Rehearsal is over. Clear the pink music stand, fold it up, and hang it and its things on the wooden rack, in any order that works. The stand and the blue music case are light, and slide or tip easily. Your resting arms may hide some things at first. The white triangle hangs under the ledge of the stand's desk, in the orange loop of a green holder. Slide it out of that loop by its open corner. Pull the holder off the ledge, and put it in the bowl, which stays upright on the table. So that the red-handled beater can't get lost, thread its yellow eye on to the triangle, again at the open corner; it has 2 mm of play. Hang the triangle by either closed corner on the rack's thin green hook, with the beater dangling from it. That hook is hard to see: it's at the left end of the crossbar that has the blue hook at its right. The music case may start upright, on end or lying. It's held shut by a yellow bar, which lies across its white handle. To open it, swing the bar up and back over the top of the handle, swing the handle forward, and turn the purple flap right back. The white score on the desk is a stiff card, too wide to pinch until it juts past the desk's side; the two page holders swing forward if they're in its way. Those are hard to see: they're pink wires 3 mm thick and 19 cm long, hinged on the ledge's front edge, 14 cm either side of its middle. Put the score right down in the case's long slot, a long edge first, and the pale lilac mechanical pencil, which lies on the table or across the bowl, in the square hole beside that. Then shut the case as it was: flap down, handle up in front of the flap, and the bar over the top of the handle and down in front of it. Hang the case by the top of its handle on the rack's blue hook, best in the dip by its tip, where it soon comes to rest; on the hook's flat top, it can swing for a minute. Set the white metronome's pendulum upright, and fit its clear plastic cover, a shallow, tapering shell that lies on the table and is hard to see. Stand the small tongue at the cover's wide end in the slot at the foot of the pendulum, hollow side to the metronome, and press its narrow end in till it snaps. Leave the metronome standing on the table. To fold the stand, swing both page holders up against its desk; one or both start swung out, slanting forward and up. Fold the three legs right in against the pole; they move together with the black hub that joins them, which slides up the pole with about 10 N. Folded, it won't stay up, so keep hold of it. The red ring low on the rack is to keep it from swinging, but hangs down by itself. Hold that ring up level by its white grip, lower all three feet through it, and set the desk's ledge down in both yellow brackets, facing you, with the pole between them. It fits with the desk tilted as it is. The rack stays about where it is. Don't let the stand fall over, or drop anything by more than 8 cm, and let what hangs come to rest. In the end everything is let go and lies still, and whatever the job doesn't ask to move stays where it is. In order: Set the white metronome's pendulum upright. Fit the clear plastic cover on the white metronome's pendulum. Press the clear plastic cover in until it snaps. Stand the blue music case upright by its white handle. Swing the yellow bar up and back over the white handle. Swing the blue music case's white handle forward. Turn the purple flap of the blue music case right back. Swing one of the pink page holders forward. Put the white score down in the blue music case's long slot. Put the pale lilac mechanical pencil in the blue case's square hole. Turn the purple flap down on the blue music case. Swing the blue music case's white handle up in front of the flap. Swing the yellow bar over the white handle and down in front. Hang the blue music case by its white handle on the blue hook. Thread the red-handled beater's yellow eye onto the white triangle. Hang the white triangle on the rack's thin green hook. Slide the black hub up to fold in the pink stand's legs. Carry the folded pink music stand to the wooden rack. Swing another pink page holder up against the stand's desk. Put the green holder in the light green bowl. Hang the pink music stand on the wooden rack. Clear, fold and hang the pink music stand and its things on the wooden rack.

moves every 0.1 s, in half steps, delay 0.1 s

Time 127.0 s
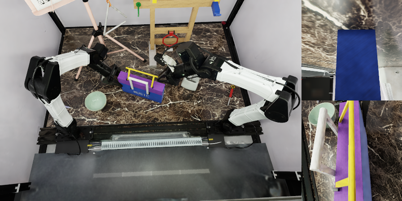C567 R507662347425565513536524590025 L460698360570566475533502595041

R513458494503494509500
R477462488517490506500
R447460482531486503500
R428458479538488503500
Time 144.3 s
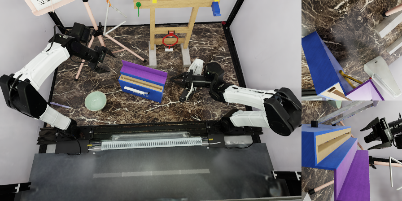C567 R522672351402513517487401501000 L450671373560578514545452575070

L500428545570506514500
L501424543571506515500
L501420543571506515500
L501418543572504513500
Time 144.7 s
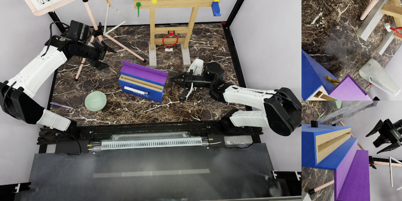C567 R522672351402513517487401501000 L451663376558576531552437558070

L503414543572504513500
L503412543572504513500
L506410542574506514500
L507410540574506514500
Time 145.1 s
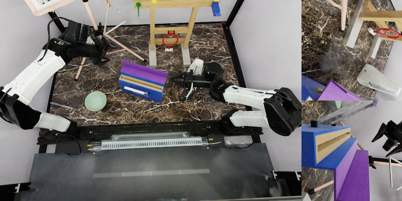C567 R522672351402513517487401501000 L453656379556569545559428537070

L508410539573508516500
L511406538573508516500
L512404536573508516491
L513402535573508516491
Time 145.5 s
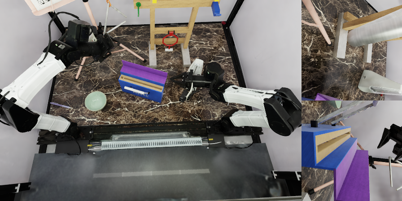C567 R522672351402513517487401501000 L457650382556561556567427513069

L513398532573506516486
L514396530573506516492
L514396530575504517487
L515394529576502516492
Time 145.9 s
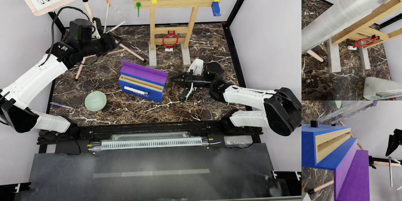C567 R522672351402513517487401501000 L462643384556551565574433489053

L515392529576500516486
L515392529573500516491
L515388529573498516485
L517388530573496516490
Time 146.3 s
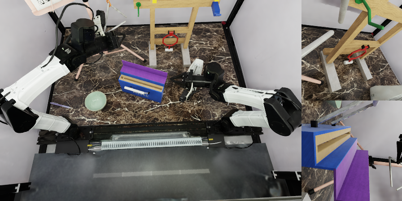C567 R522672351402513517487401501000 L466635386557539572578447467037

L522384533574494514483
L526380533573492512489
L528370535574488510483
L530356531575486506489
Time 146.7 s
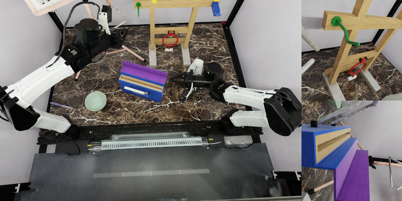C567 R522672351402513517487401501000 L472629388557527578581467452017

L531344530578482501486
L530340527578478498494
L529338526576474492500
L528338523574472488500
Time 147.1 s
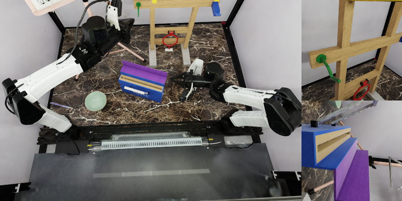C567 R522672351402513517487401501000 L482618391556508582583488445000

L507360514557474485500
L486386507541478484500
L467408503528482482500
L464416501522486481500
